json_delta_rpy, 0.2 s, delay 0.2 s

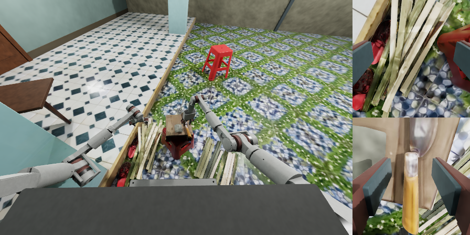R 693 -112 420, 11 3 -99, 25 -97 0, 43. L 673 265 452, 31 7 -95, 25 -97 1, 78. Base. Camera 117 0 1252, 61 -2 -79, -2 -100 2

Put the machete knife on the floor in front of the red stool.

{"right": {"position": {"x": -0.5, "y": -0.5, "z": -3.9}, "rotation": {"roll": -0.1, "pitch": 0.3, "yaw": -0.2}, "grip": 0.56}}
